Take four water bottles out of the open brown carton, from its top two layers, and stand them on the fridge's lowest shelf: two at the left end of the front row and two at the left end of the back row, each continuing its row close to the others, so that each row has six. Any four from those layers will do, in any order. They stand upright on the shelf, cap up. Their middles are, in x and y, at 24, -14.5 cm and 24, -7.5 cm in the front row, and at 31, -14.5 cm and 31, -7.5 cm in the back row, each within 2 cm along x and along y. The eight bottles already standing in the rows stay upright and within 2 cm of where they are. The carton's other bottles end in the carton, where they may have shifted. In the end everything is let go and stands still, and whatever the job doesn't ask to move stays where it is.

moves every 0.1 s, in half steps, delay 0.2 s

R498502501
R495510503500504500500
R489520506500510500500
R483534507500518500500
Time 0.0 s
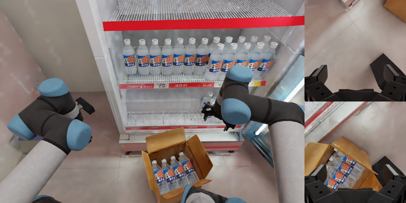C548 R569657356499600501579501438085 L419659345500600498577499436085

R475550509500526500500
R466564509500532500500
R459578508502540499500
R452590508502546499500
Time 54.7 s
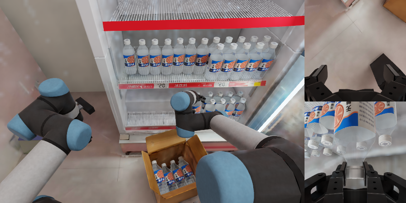C548 R562665412549556567416509554023 L419659345500600498577499436085

R560598520523528497490
R545576508517522498490
R530552502511514499490
R519534497506508499490
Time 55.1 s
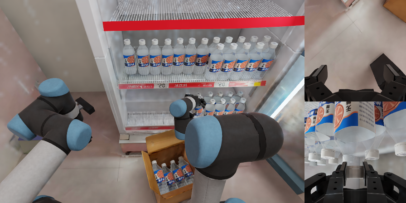C548 R570678418559547565425503566023 L419659345500600498577499436085

R510520497
R507514496
R504510495
R503508496
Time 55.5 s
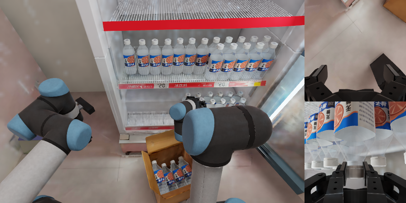C548 R573682419562544564428500569023 L419659345500600498577499436085

R503508496
R501506497
hold
hold
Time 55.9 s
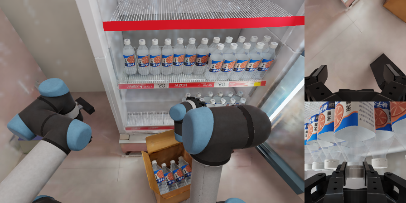C548 R573683418563544564428500570023 L419659345500600498577499436085

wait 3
R502502504
R506508506
R507512510
R510514510
R507514510
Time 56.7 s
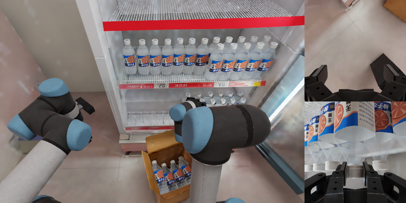C548 R574684418563544564428501570023 L419659345500600498577499436085

R504512507
R503510505
R500506504
R500504504
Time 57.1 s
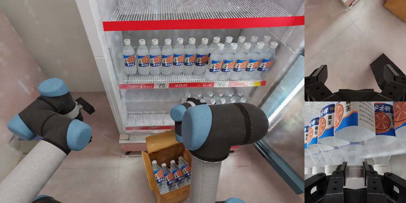C548 R575686419563544564428501570023 L419659345500600498577499436085

R499502503
R499500503500500500517
R499500503500500500517
R499498503500500500517
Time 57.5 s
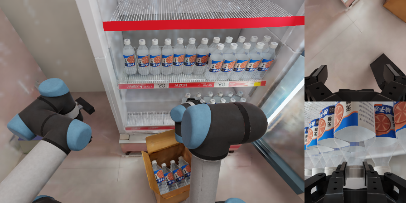C548 R575687419563544564428501570023 L419659345500600498577499436085

R499498503500500500517
R494490497500500500516
R488482490
R486478487
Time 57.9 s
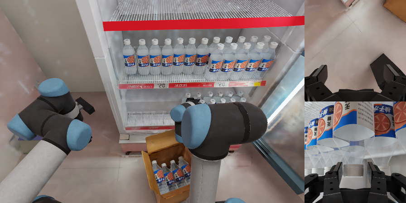C548 R575687419563544564428501570039 L419659345500600498577499436085

R482470483
R480468479
R479466477
R482470478
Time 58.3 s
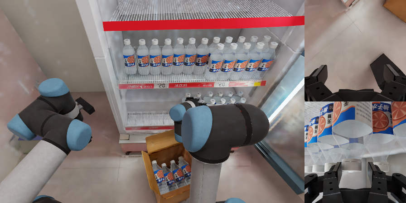C548 R573684418563544564429501570040 L419659345500600498577499436085

R486478482
R491486487
R494494492
R496498493
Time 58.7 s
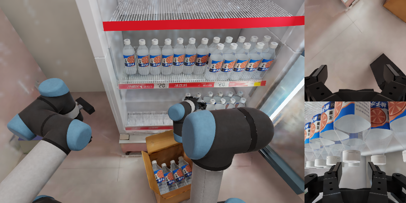C548 R571681416563544564429501570040 L419659345500600498577499436085

R497500495
hold
hold
hold
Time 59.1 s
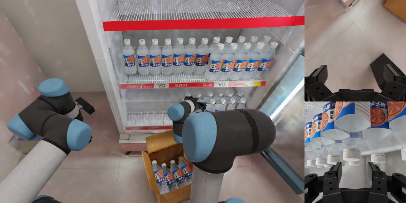C548 R571680415563544564429501570040 L419659345500600498577499436085

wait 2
R508492498497502499500
R527470488494504492500
R556436468485510485500
R587396442475516475500
R618358412466522466500
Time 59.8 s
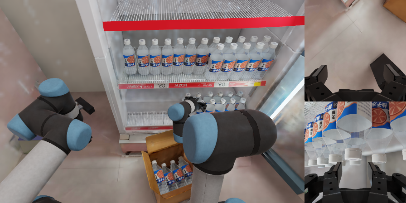C548 R572679415564544563429502570040 L419659345500600498577499436085

R639328378455526458500
R613360397464522467500
R617348372458524464500
R617342349453526464500
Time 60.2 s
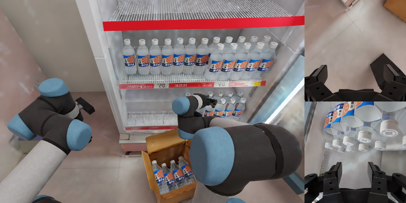C548 R584664406574543552436520574040 L419659345500600498577499436085

R620332322446528463500
R594366353457522471500
R584370344455522472500
R573382348457520475500
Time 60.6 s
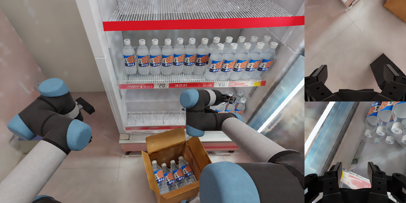C548 R598645389585539536448543574040 L419659345500600498577499436085

R563394355461520478500
R550416381467516481500
R533444417477512487500
R518468449486508491500
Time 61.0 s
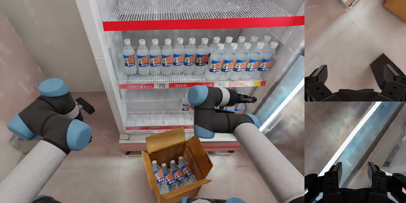C548 R607630371591535522460560569040 L419659345500600498577499436085

R511484474494504497500
R507492487
R503498494
R503500496
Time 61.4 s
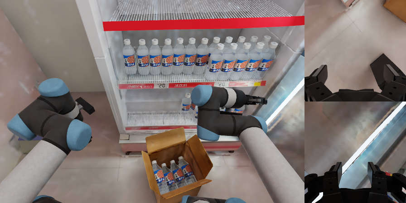C548 R610625363593532516465567566040 L419659345500600498577499436085

hold
hold
hold
hold
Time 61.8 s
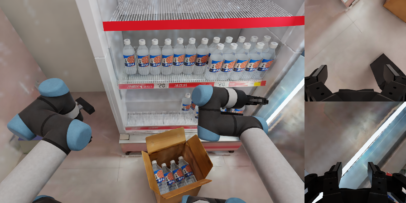C548 R610625363593532516466567566040 L419659345500600498577499436085

hold
L507502505498506501500
L530512518496520502500
L566524535491542505500
L610542553488568507500
L657562566482594509500
L704584568477616512500
L744606558472634515500
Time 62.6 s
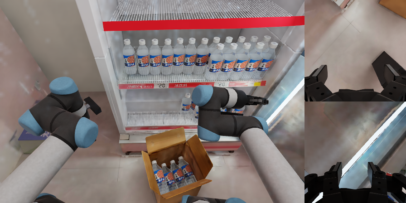C548 R610625363593532516466567566040 L426662348497600495566498425085

L699586541477608512500
L721602523474616511500
L735616499471624513500
L690594494478598510500
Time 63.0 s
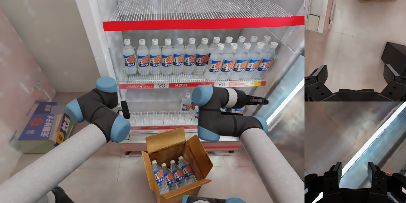C548 R610625363593532516466567566040 L451673356488599488523491403085

L706612474474608511500
L712622455474612514500
L668598458479588511500
L671606443477592512500
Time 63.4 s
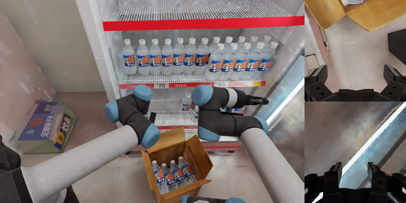C548 R610625363593532516466567566040 L475685355477596486479481404085

L657606434477586512500
L643600433479580511500
L614584441482566509500
L578558459488544507500
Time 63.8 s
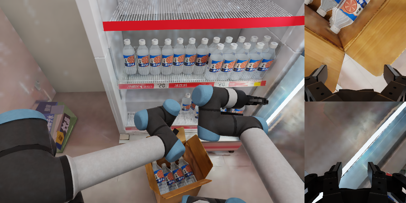C548 R610625363593532516466567566040 L496698349467594487446470421085

L548534475493526504500
L525518487496514502500
L513508495498508501500
L508504498
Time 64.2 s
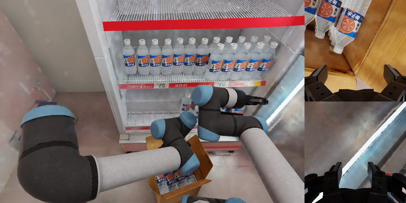C548 R610625363593532516466567566040 L507706343462592489432464436085

L504502500
L504502500
hold
hold
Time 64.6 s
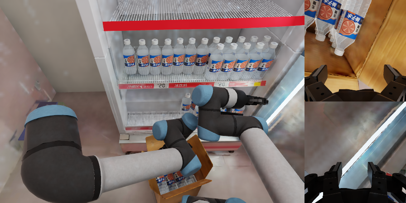C548 R610625363593532516466567566040 L508707343461591490430463439085

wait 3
L498520505498506505500
L498574517493524517500
L495642530486548533500
L487704539477568546500
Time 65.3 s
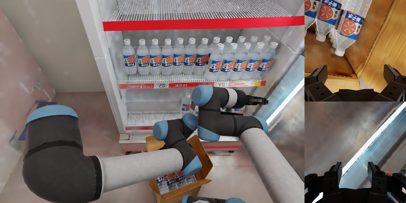C548 R610625363593532516466567566040 L508708343460591490430463439085

L476730540471576552500
L472706533473568546500
L477648521479548534500
L483592511486530521500
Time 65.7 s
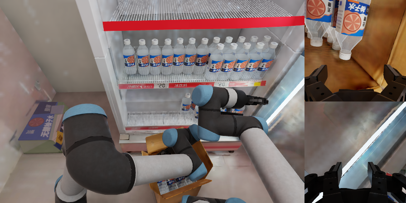C548 R610625363593532516466567566040 L507728347444583495425447460085

L489548506492516511500
L495524503497508506500
L498510501
L498504501
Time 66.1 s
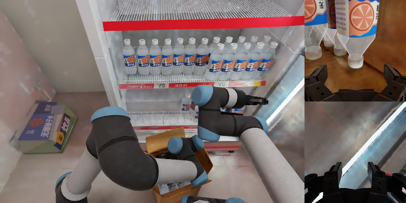C548 R610625363593532516466567566040 L505742349435576499426437476085

hold
hold
hold
hold
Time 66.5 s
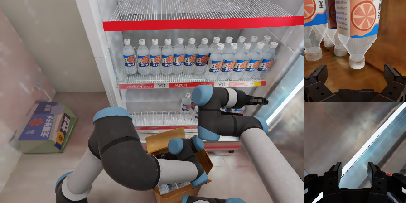C548 R610625363593532516466567566040 L505743349434575500427436478085

hold
L499500498500500500460
L497502499500500500460
L495504498500500500460
L492508498
L489512497500498500463
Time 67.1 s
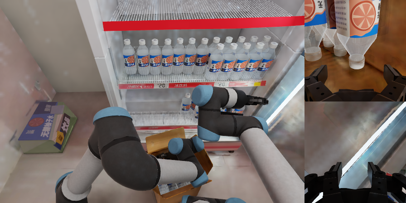C548 R610625363593532516466567566040 L505743349434575500427435478080

L486516496498498501479
L482520496499500503494
L478524498499500503494
L472528499
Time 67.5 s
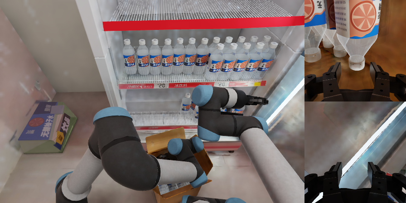C548 R610625363593532516466567566040 L504744349434575500427435478043

L468532499499500503500
L472528499
L472528499
L472526499497500504500
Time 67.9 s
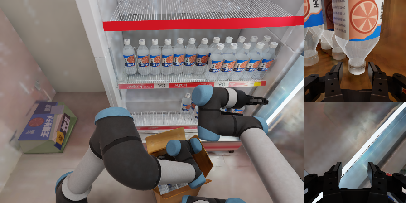C548 R610625363593532516466567566040 L502747349433574499428435478039

L475524500
L478520501
L482516500
L487512500
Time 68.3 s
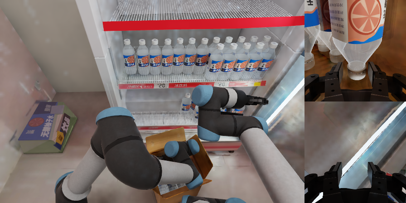C548 R610625363593532516466567566040 L499750348432574499428434478039

L491508500501498502461
L494506501500498500461
L494504501500498500461
L496502500
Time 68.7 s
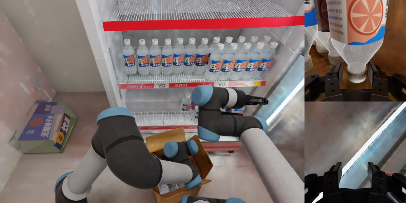C548 R610625363593532516466567566040 L498751348432573499429433478039

L500496500501500497470
L504490500499500494476
L510480502501498488477
L518470504500498482477
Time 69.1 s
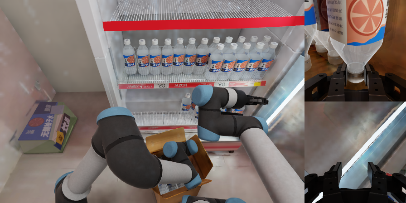C548 R610625363593532516466567566040 L497751349432573499429434478023

L522462504499498478490
L528458506500496475490
L528454506501496472490
L530452505501496472490
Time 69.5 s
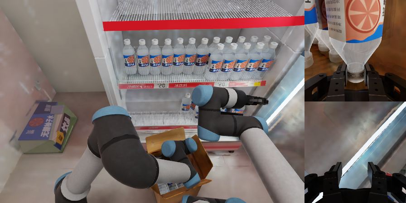C548 R610625363593532516466567566040 L498749349436577498425438477023

L530450505501496472490
L530450505501498472490
L530450505501498472490
L530450505501498472490
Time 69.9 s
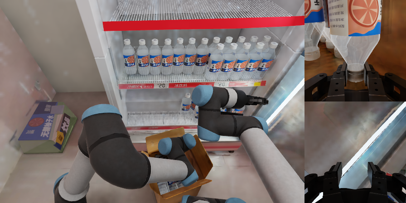C548 R610625363593532516466567566040 L501744349445584497419446476023

L530450505501498472490
L531450506501496472490
L531450506501496472490
L531448506501496472490
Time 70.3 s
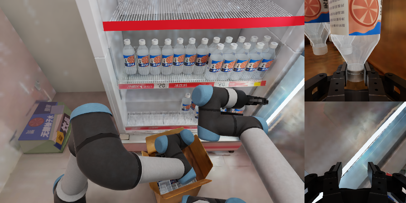C548 R610625363593532516466567566040 L504739350454589497414455475023

L530448505500498470490
L530448505500498470490
L530448505500498470490
L530448505501498472490
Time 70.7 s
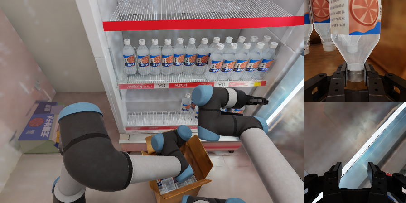C548 R610625363593532516466567566040 L508734351464593497410465473023

L530448505501496472490
L530448505501496472490
L528448506501496472490
L529448507501498472490
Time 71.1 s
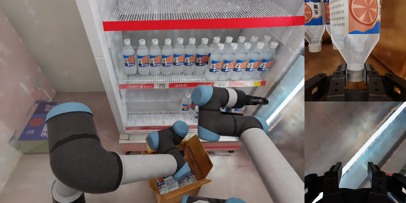C548 R610625363593532516466567566040 L511729351475597496407475472023

L523458506499498478490
L518468504500500484490
L512478501499500489490
L509484500501500493490
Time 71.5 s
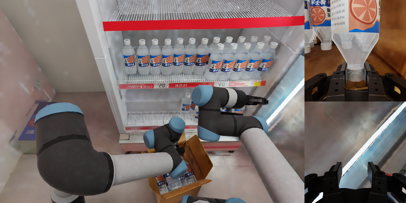C548 R610625363593532516466567566040 L513724352485599496406485471023

L506488499
L504490500
L504492500
L503494501
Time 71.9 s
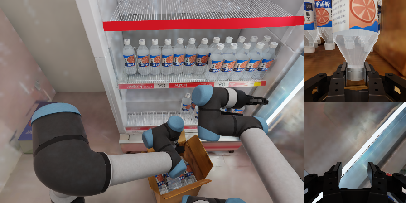C548 R610625363593532516466567566040 L514723352488599496405487471023

L502496499
hold
hold
hold
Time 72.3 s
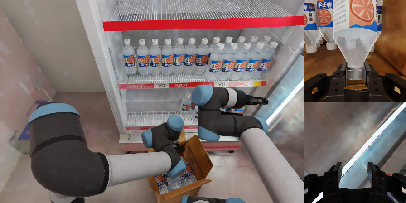C548 R610625363593532516466567566040 L515722352489599497405489471023

hold
hold
hold
hold
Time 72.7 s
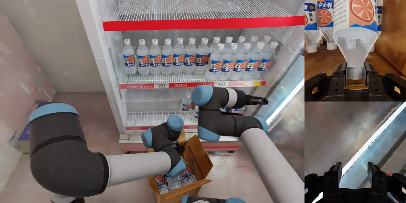C548 R610625363593532516466567566040 L515722352489599497405489471023

hold
hold
L504492507504504498490
L517462527512512489490
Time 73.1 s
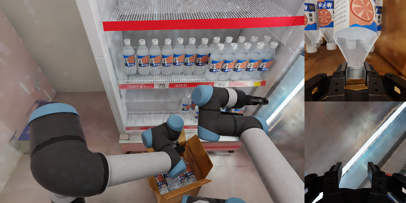C548 R610625363593532516466567566040 L515722352489599497405489471023

L534414555529526478490
L552352585548542463490
L561284610569554452490
L551312591560544459490
